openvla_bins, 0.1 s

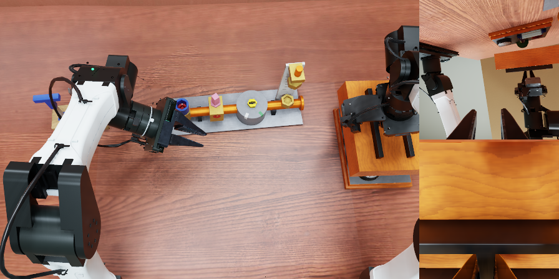R 378 -38 807, 31 26 91, -4 -96 29, 10. L -24 -3 765, 89 29 36, 25 -96 16, 18. Camera 896, -2 -35 -94

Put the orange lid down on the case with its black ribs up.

128 128 130 128 128 129 0 128 128 128 128 128 128 50
